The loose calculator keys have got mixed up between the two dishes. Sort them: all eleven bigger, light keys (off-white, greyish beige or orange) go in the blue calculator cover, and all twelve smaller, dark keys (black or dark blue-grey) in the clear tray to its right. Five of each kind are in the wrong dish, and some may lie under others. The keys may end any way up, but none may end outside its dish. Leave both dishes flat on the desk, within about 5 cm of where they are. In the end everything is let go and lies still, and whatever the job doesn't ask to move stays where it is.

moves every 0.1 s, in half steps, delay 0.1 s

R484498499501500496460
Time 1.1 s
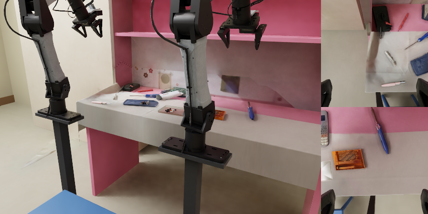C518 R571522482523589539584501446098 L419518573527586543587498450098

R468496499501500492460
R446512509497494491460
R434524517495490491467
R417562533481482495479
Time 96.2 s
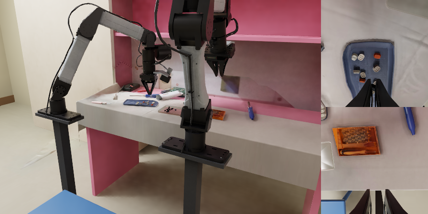C518 R553547485517594528586499449017 L491581535507600502479503402007

L569478392502476462494
L552510409500476474494
L539540423498478486494
L523544447499482494494
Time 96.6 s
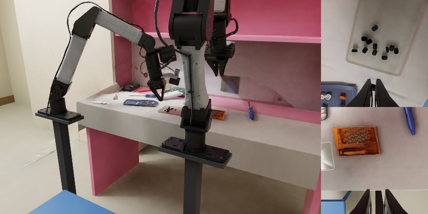C518 R553547485517594528586499449017 L502584519525597502486506401007

L514546464502486500494
L505518483502490500514
L508488491503494494511
L510458502502496488507
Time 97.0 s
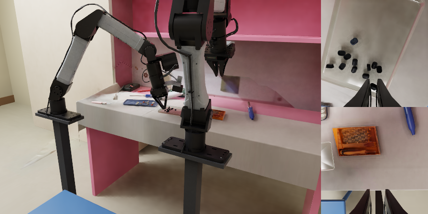C518 R553547485517594528586499449017 L504589515525597502490505401018

L511440506501498484500
L508404515503488484500
L504370523505478485500
L493352519500450486500
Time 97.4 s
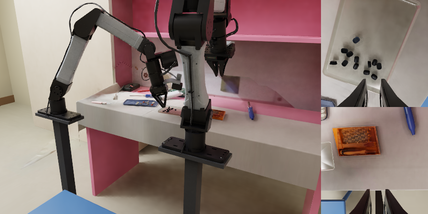C518 R553547485517594528586499449017 L501584515523597502492504400018

L490344512499426484500
L477356514499406484500
L473370518499396482500
L465380516499390480500
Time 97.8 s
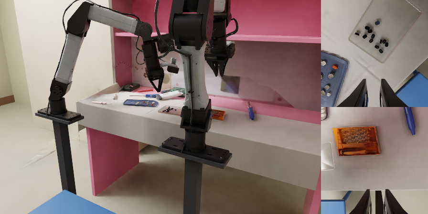C518 R553547485517594528586499449017 L496568518519598510530504405018

L459382515502388478500
L458382519504394474500
L458384519507402473500
L479442531509422481500
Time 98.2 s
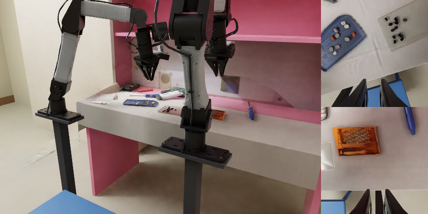C518 R553547485517594528586499449017 L487556520512597519573504431018

L498500538510442490500
L512528526505468495500
L512540514500486500500
L507530509500494502500
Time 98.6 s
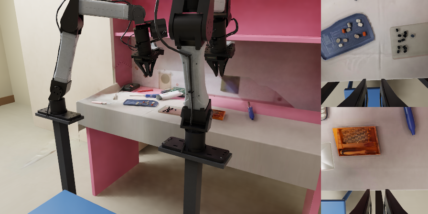C518 R553547485517594528586499449017 L488558522512597522585501447018

L503516507
L501504506
L499502506
L499500508
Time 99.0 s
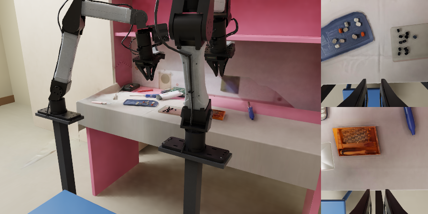C518 R553547485517594528586499449017 L488560522512597521585501447018

L499500508
L499500508
L499500506
L499498506
L499498506
L499498506
L499498506
L499498506
L499498506
L499498506
L499498504
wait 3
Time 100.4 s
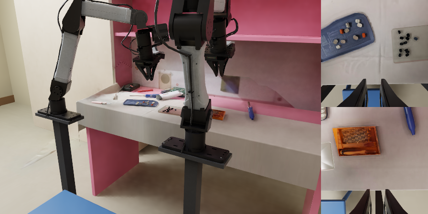C518 R553547485517594528586499449017 L488560523512597522585501448018

hold
hold
hold
hold
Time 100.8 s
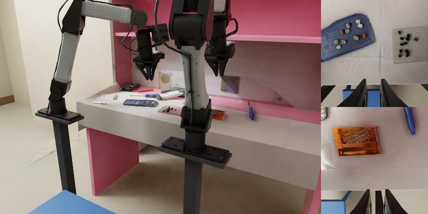C518 R553547485517594528586499449017 L488560523512597522586501448018

hold
hold
hold
hold
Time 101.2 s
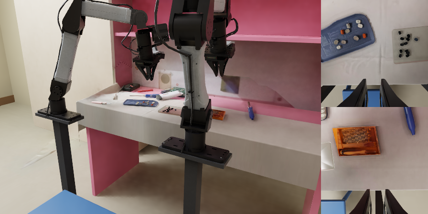C518 R553547485517594528586499449017 L488560523512597522586501448018

hold
hold
hold
hold
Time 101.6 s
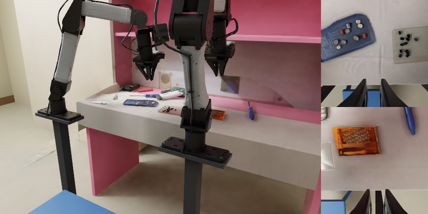C518 R553547485517594528586499449017 L488560523512597522586501448018

done
